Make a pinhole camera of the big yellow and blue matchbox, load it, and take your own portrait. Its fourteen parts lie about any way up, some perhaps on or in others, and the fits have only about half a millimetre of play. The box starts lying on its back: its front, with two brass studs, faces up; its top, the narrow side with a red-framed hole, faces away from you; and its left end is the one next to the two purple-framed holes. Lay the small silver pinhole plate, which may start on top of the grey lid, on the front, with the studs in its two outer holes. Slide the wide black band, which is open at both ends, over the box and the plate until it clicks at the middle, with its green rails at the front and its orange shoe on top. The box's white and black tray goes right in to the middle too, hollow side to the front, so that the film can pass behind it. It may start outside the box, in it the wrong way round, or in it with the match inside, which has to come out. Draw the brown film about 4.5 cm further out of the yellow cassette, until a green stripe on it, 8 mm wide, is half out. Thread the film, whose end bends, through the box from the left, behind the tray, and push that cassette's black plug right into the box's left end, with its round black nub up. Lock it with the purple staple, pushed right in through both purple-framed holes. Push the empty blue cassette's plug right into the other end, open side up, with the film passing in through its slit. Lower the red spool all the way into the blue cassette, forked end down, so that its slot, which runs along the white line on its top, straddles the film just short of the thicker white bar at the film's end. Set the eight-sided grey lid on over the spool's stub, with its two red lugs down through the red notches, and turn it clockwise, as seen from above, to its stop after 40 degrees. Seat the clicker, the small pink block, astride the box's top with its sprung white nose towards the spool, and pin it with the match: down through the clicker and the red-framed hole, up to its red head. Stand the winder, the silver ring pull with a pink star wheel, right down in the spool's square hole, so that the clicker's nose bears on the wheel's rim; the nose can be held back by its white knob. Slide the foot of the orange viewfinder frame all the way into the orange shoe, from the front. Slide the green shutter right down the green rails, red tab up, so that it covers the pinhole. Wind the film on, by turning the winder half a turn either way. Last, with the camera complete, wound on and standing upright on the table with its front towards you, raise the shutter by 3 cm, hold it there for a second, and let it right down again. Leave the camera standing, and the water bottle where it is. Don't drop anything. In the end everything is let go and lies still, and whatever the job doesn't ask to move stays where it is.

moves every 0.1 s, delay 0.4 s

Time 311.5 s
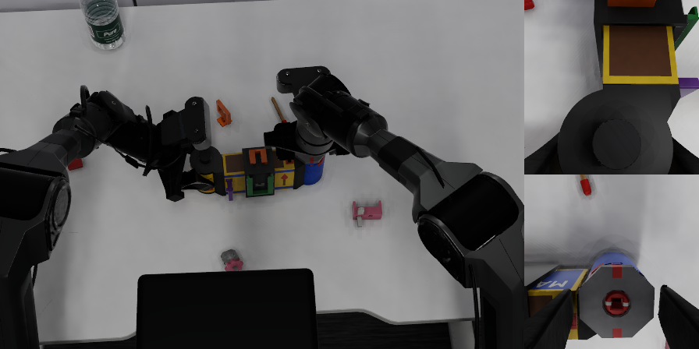C563 R517765392498597525600499510058 L479776388561579505508500400049

R501470494
R501463494
R500470497
R500481498
R500489499
R500492500
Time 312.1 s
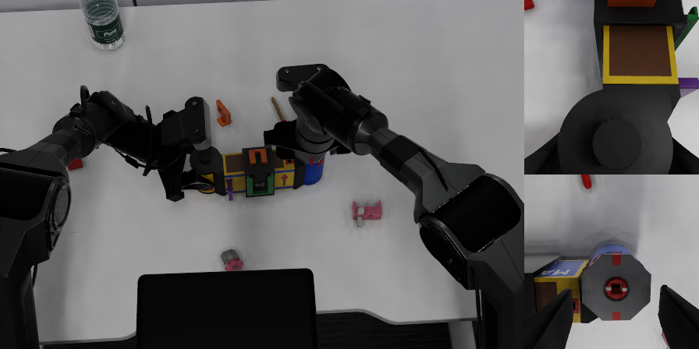C563 R517759390499597523600499510058 L479776388561579505508500400049

R500492501
R500492501
R500493501
R500495501
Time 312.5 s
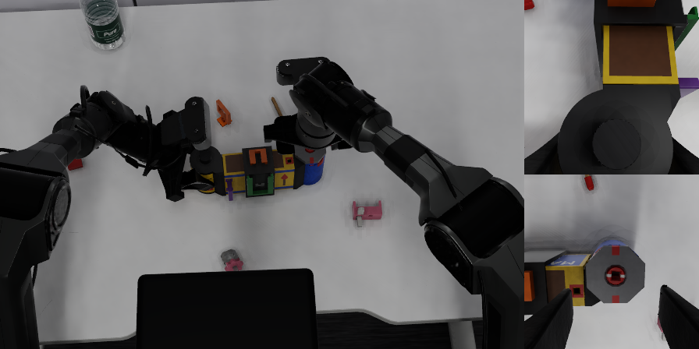C563 R517756389499597523600499510058 L479776388561579505508500400049

R500497501
hold
hold
hold
L500500500500500500514
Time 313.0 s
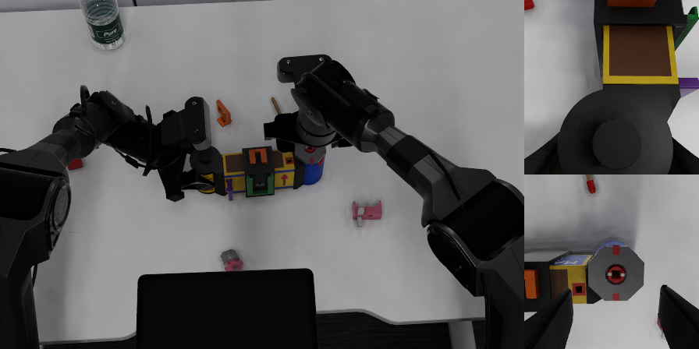C563 R517754389498597524600500510058 L479776388561579505508500400049

L500500500500500500510
L500500500500500500506
hold
hold
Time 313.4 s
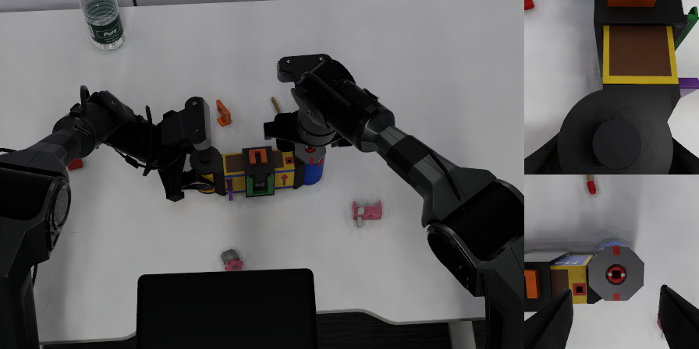C563 R517754390498597524600500510058 L479776388561579505508500400052

hold
L494491500
L489482499
L484475499
L481469498
L486476499
L492485499
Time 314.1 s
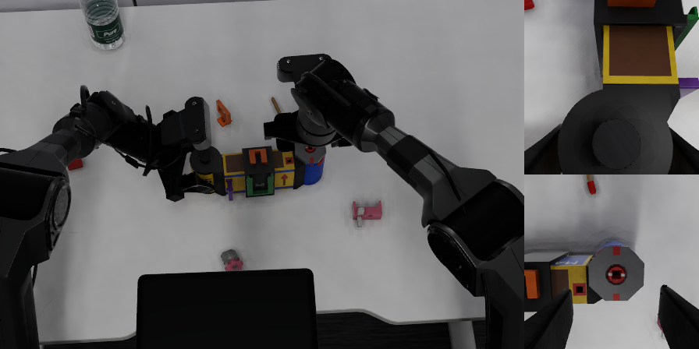C563 R517754390498597524600500510058 L479775388561579505508500400059

L496491500
L497492501
L497492501
L498492501
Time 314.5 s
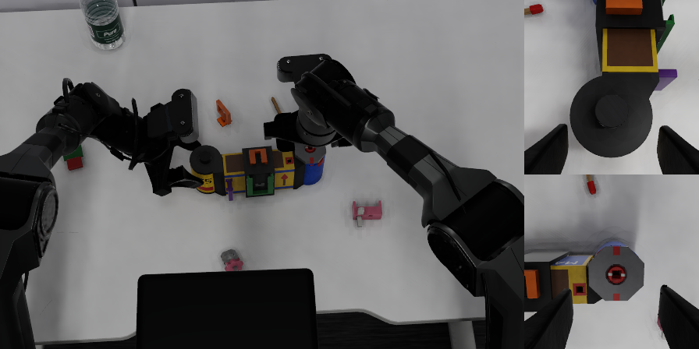C563 R517754390498597524600500510058 L475769387561579504508499400059

L499493501
L498496502
L498498501
hold
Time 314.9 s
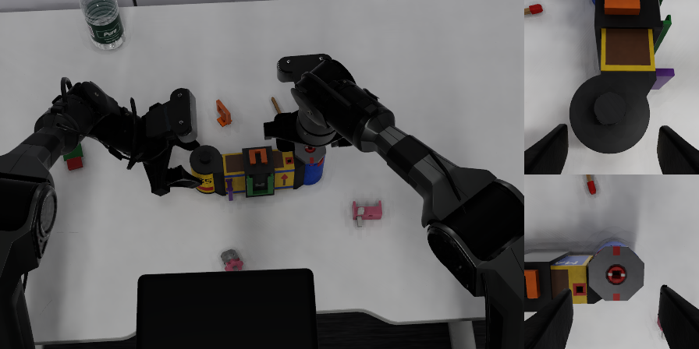C563 R517754390498597524600500510058 L475768387561579504508499400059

hold
hold
hold
R510509492504501500500 L493497495500494501500
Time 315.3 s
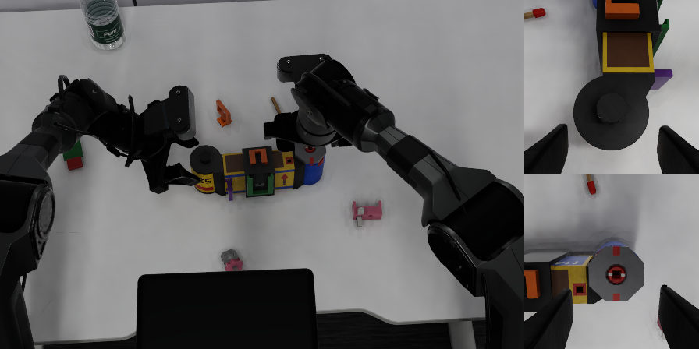C563 R517754390498597524600500510058 L474767387561579504508500400059

R520517485507502500500 L486493491499489501500
R526524481510503501500 L481492488499485502500
R517517490508503501500 L486496493499488502500
R517517490509502502500 L486497494499487501500
R520518488510502502500 L483496492499486501500
R525523483512503501500 L479495489498483502500
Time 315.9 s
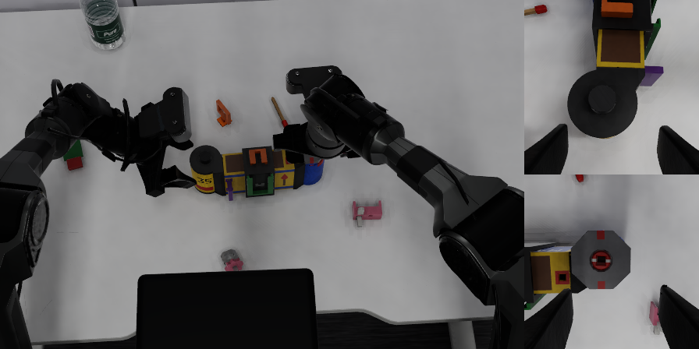C563 R523758384499596528600498508058 L471765384560580508515499401059

R517517489509502501500 L485496494499487501500
R516517489509502502500 L485496494499487501500
R519518486509501502500 L483496492499486502500
R524523481510502502500 L479495489498483502500
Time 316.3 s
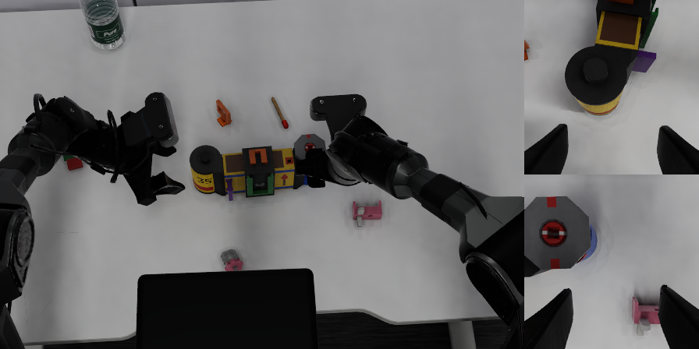C563 R531765380500593537600498505058 L466762381557581515528498404059

R517517486508502502500 L484497492499488502500
R506509494505501502500 L480496490499485503505
R499503499502499502500 L474493486498481503505
R497502499 L468490482498476503500
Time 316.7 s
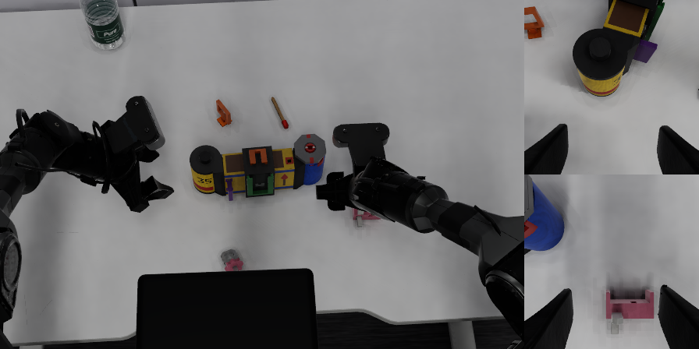C563 R538769376501589545600497503058 L462759378554581521540497408059

R498502498 L465489482498474503500
R498502498 L465489481498474504500
R499502498 L465489481497474504500
R500502499 L465489481497474504505
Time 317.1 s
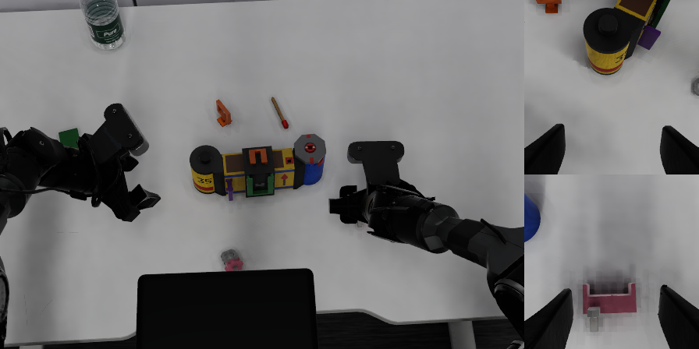C563 R541772374501587550600498501058 L455755372547583529558496418063

L465489481497474503505
L468490480497476502500
L473492481497480502500
L478495484497483502500
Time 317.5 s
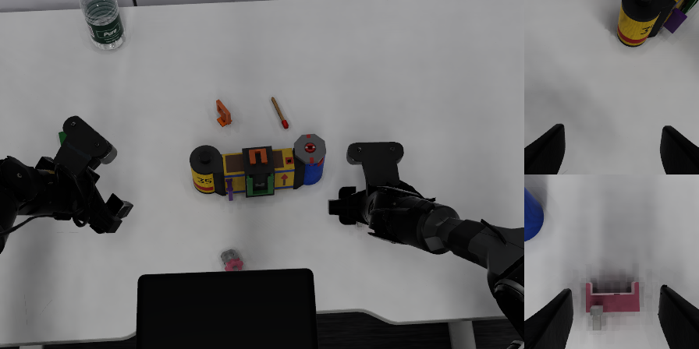C563 R541772374500587550600499502058 L444750366534586539578497438065

L486498490498489501500
L488499492498491501500
L489500493498492501500
L489500493498492501500
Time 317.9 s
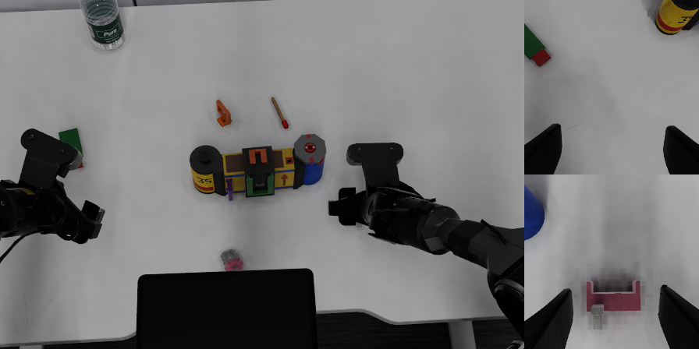C563 R541772373499587550600500502058 L435745359522587544591498459067

L490500494499493501500
L491500494499494501500
L492500494499494501500
L492500494499494501500
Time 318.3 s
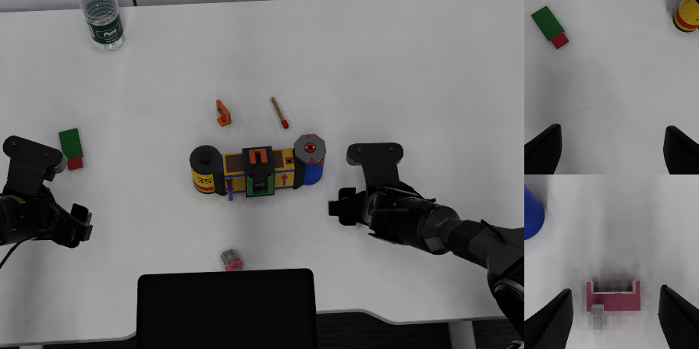C563 R541772373499587550600499502058 L431744357517588545595498468067

L493500495499495500500
L495501497499497500500
L498503499
L499503500
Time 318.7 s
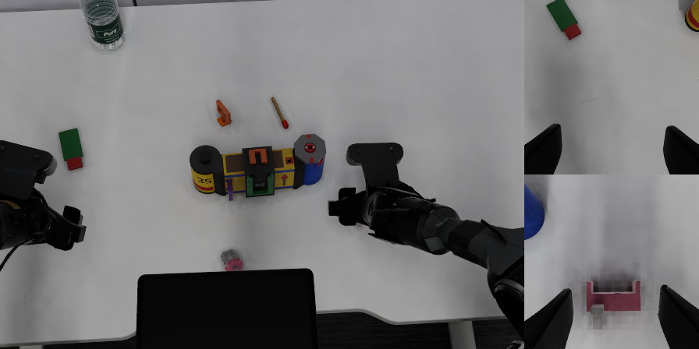C563 R541772373499587550600499502058 L429743355513588545596499473067

L499502500
L499502501
L499502501
L499502500
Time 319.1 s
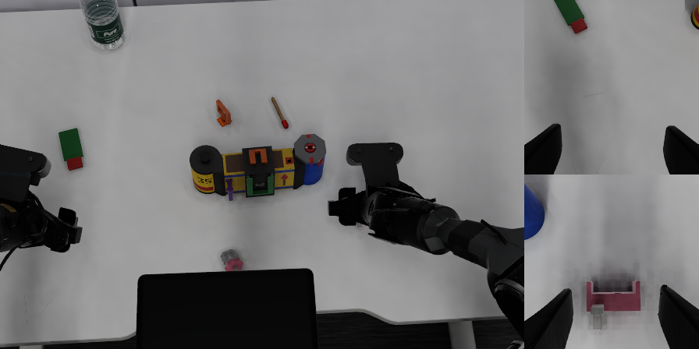C563 R541772373499587550600499502058 L428743354512589545597499476067

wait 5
R499507503
R499513506
R500514506
R501514506
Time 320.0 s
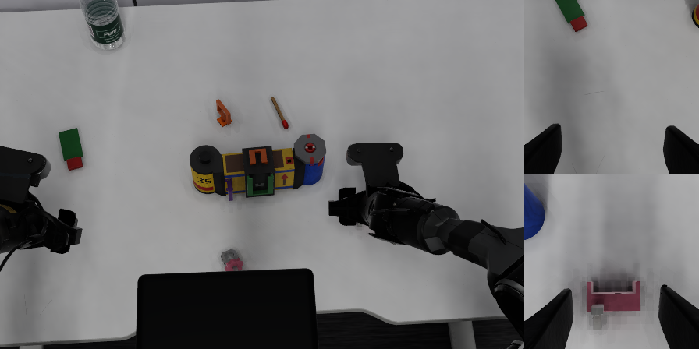C563 R541772373499587550600499502058 L428743354512589545597499476067

R502513506
R502512505501502500500
R502510505
R503509504
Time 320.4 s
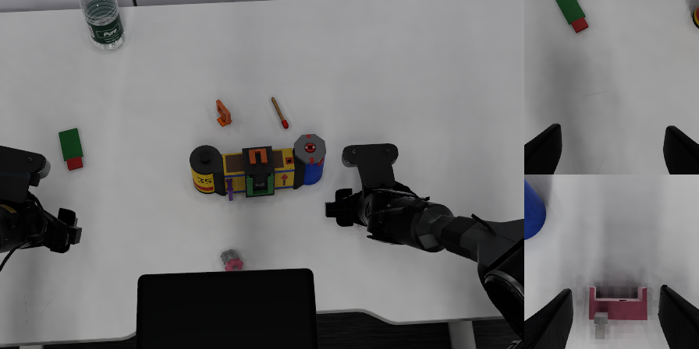C563 R540776375499587550600499505058 L427743354512589545597499477067

R502509504
R503510504
R503508504
R503505503
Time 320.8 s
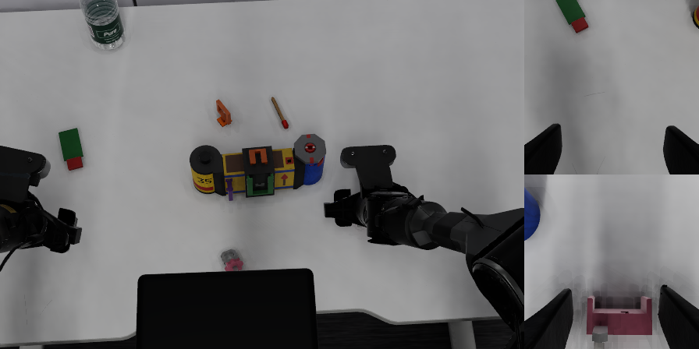C563 R539779377499586551600498505058 L427743354512589545597499477067

R503503502
R503502502
R503502502
R503501501
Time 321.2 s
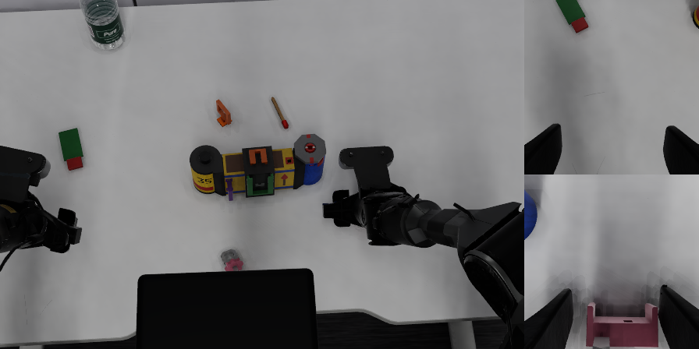C563 R539781377499586551600498506058 L427743354512589545597499477067

hold
hold
hold
R500500500500500500474
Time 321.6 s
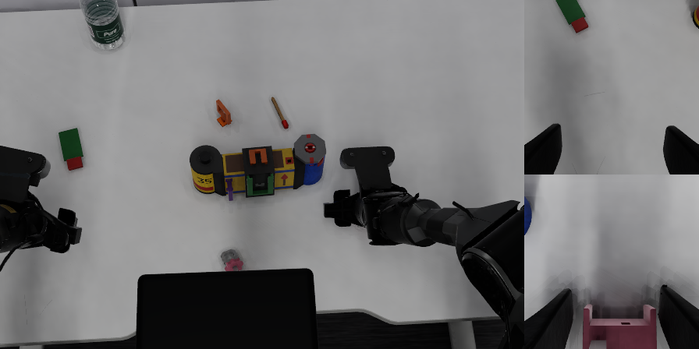C563 R540782378500586551600498504058 L427743354512589545597499477067

R500500500500500500474
R500500500500500500486
R500500500500500500489
R500500500500500500489
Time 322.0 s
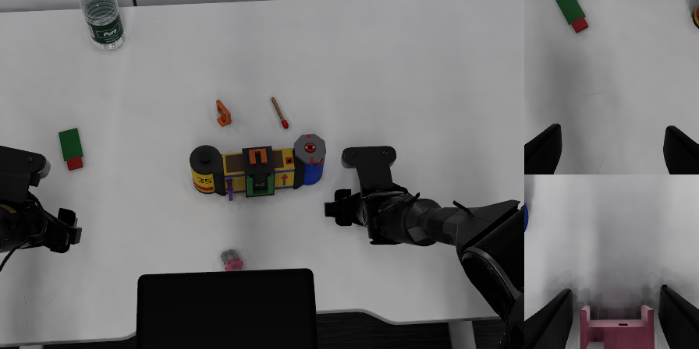C563 R540782378500586551600498503046 L427743354512589545597499477067

R500500500500500500489
R500492500
R500485500
R499478500
R500474502
R501481501
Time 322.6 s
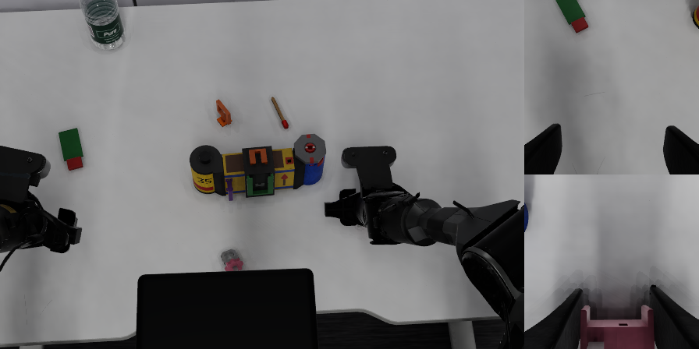C563 R540782378500586551600498504043 L427743354512589545597499477067

R502488501
R502494501
R501495501
R501494501
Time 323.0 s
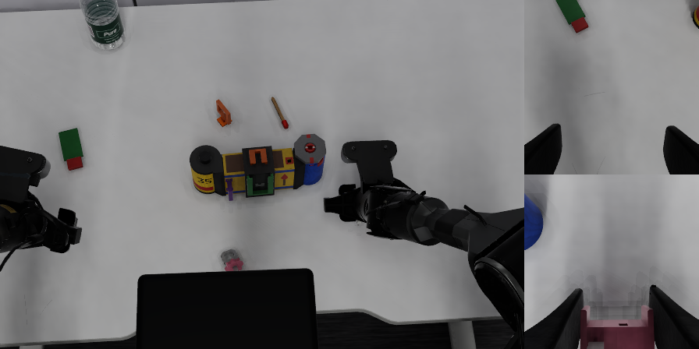C563 R539777377498586550600500504043 L427743354512589545597499477067

R501495501
R501496501
R500497501
hold
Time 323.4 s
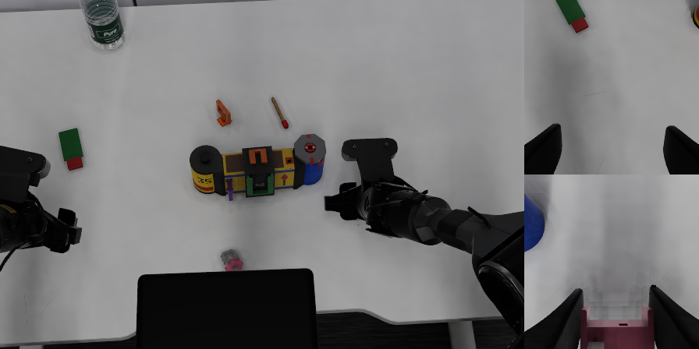C563 R540776377499586550600499504043 L427743354512589545597499477068

hold
hold
hold
R493496499496504506490 L509499502496495495500
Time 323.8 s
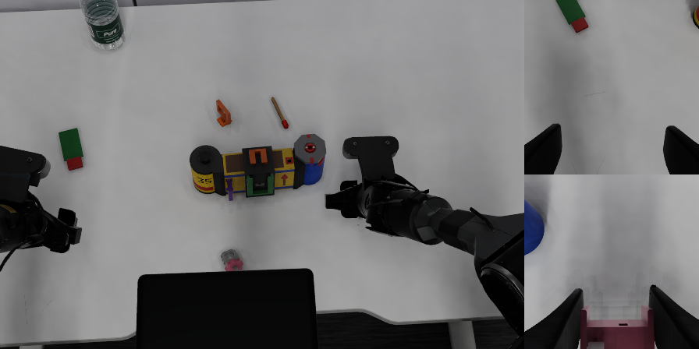C563 R540775378499586551600499503043 L427743354512589545597499477068

R486491498492509511490 L517499503492489491500
R481488497489513515490 L524497504489485487500
R480487496487515516490 L527496503488484486500
R481488496487515516490 L528496502487484485500
R481488496487515516490 L528495502487484485500
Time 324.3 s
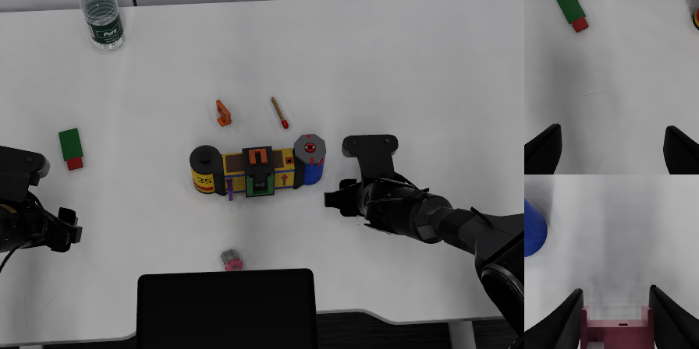C563 R538773378497588548600503500043 L429743355513589544598495482068

R481488496487515516490 L529495502487484484500
R480488497487515516490 L530495502487484484500
R480489497487514516490 L531495502487485484500
R480490496487514515490 L531495502487485484500
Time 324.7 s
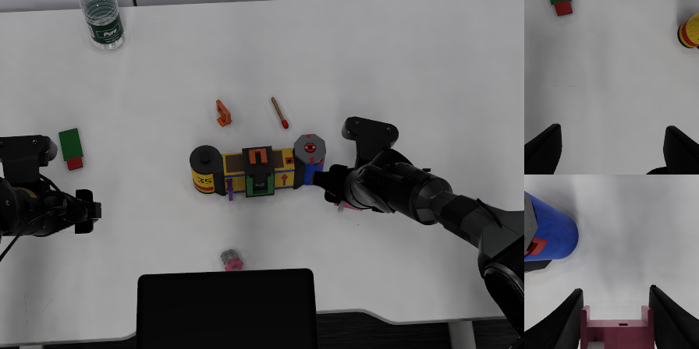C563 R531768376489593536596519480043 L436743357519592535598479502068

R480491496486515515490 L531494502487485484500
R480491496486515515490 L531494502487484484500
R480491497486516516490 L531493502487484483500
R480491497486516516490 L532493502487485483500
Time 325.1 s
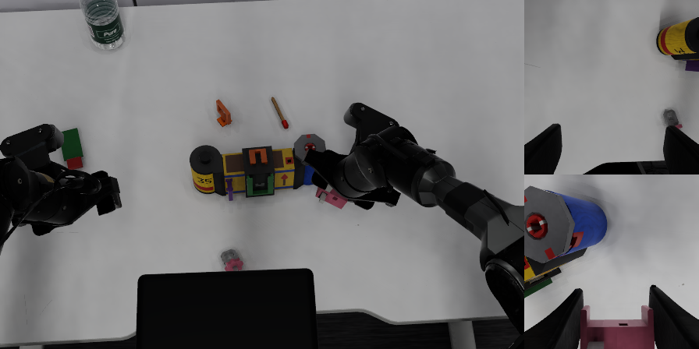C563 R525763375479594527588530464043 L444742358528592528592466520068

R479491498486517516490 L532493502487485483495
R479490498485517516490 L532493502487485484495
R479490498485517516490 L532493502487485484500
R480490498486516516490 L531492503488485484500
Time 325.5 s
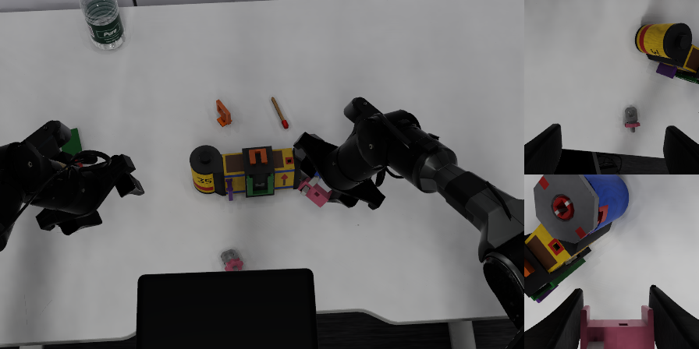C563 R518758374465592516574538444043 L453742360540589522577454545068

R480490498486516516490 L531492505488485484500
R479490498485516516490 L531491506489485484500
R479489499485516516490 L531491506489484484500
R479489499485517516490 L531491506489484484500
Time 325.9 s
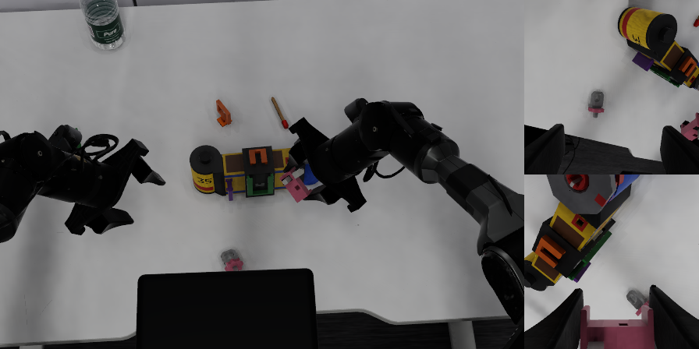C563 R511754373452587511555540427043 L462741361551584518559450564063

R479489499485517516490 L531492506488484484500
R480490499485517516490 L530494505487484484500
R487496500489512510490 L530495503487484484495
R494501500493507505490 L529495503487484484495
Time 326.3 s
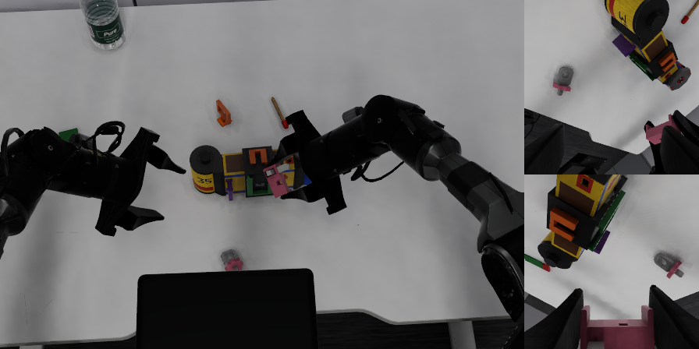C563 R504749372439579507536536414043 L470740363561577519537451579063

R498504501497504501490 L528495503488485485500
R500506501498503500490 L525495503489487486500
R500506501498503500490 L521496502491490488500
R500506501498502500490 L514496500494494492500
